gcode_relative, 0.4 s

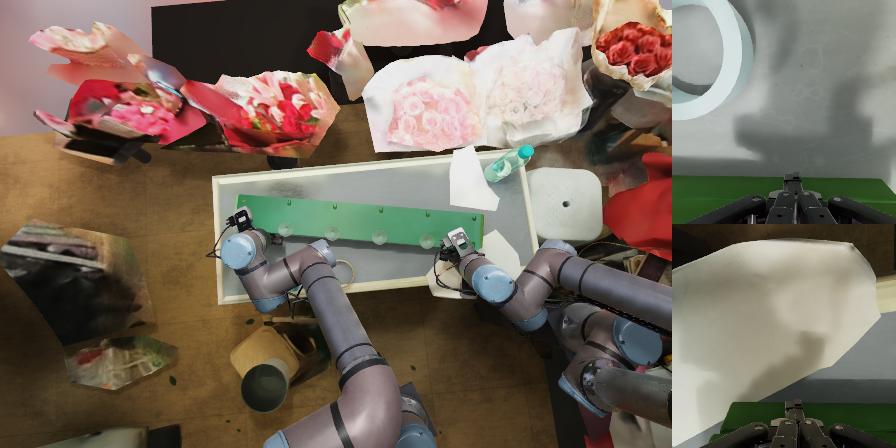R 372 -61 39, 29 -16 -94, 49 87 0, 0. L 656 434 36, 21 -12 -97, 49 87 0, 0. Camera 444 295 1176, 13 -6 -99, -43 -90 0

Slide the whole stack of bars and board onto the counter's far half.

T1 G91 G1 X38.7 Y-22.3 Z-0.5 A0.0 B0.1 C3.1 S0.0
T2 G91 G1 X11.2 Y-7.9 Z0.6 A0.4 B-0.2 C3.2 S0.2
